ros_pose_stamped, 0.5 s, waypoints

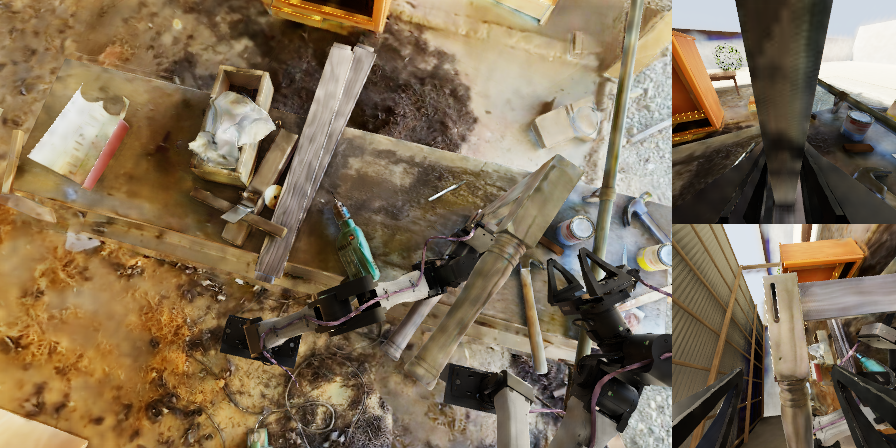R 278 -264 438, 81 58 -3, -6 3 -100, 88. L 404 -201 169, 90 -43 -12, -43 -90 0, 27. Camera 97 123 1138, 22 5 -97, 21 -98 0
right_pose: {position: {x: 0.2777, y: -0.2641, z: 0.4379}, orientation: {x: -0.628, y: 0.349, z: -0.299, w: 0.628}}
right_gripper: {position: 0.0884}
left_pose: {position: {x: 0.4043, y: -0.2007, z: 0.1690}, orientation: {x: 0.731, y: -0.165, z: 0.646, w: 0.146}}
left_gripper: {position: 0.0271}

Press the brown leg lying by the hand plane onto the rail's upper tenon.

right_pose: {position: {x: 0.2775, y: -0.2631, z: 0.4485}, orientation: {x: -0.638, y: 0.311, z: -0.335, w: 0.620}}
right_gripper: {position: 0.0892}
left_pose: {position: {x: 0.4058, y: -0.2013, z: 0.1989}, orientation: {x: 0.713, y: -0.143, z: 0.664, w: 0.175}}
left_gripper: {position: 0.0222}
